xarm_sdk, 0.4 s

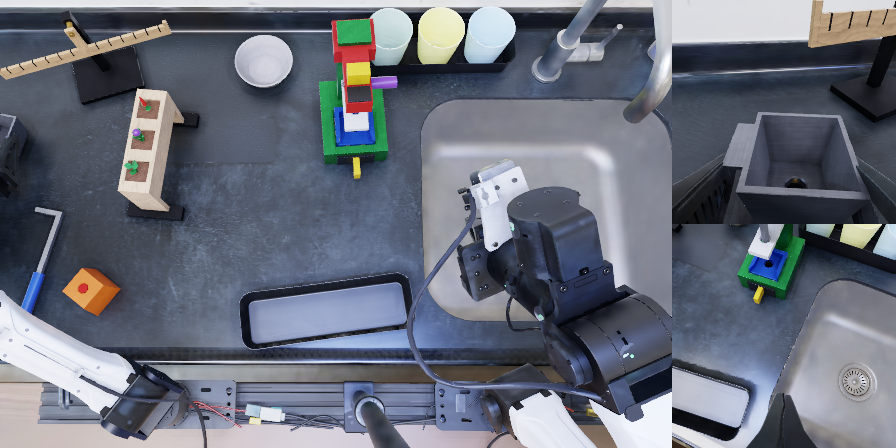R 216 -160 255, 56 23 -80, 38 -92 0, 0. L 409 556 48, 96 -19 -19, -19 -98 1, 65. Camera 60 0 885, 24 0 -97, 1 -100 0
right.set_servo_cartesian([215.8, -159.6, 254.6, 179.8, -36.9, 22.7])
right.set_gripper_position(0)
left.set_servo_cartesian([409.4, 556.4, 47.7, 177.4, -78.9, -8.5])
left.set_gripper_position(581)

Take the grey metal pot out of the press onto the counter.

right.set_servo_cartesian([215.9, -159.6, 254.7, 179.8, -36.9, 22.7])
left.set_servo_cartesian([410.0, 551.6, 38.1, 179.4, -80.3, -13.3])
left.set_gripper_position(210)
